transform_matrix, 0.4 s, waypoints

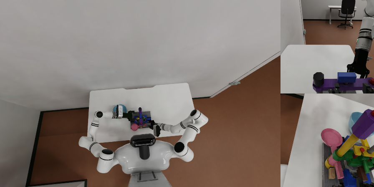R 228 -79 126, 28 59 -76, 94 1 35, 30. L 294 46 264, -3 -86 -51, -100 2 2, 52. Camera 74 11 1396, 36 -2 -93, -10 -100 -1
right matrix: -0.209 0.938 0.275 0.228 0.810 0.008 0.587 -0.079 0.548 0.346 -0.761 0.126; gripper: 0.030
left matrix: 0.011 -1.000 -0.028 0.294 -0.513 0.018 -0.858 0.046 0.858 0.023 -0.513 0.264; gripper: 0.052

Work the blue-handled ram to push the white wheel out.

right matrix: -0.232 0.921 0.312 0.215 0.845 0.032 0.534 -0.070 0.482 0.387 -0.786 0.124
left matrix: 0.005 -1.000 -0.027 0.294 -0.513 0.021 -0.858 0.042 0.858 0.018 -0.513 0.272; gripper: 0.053
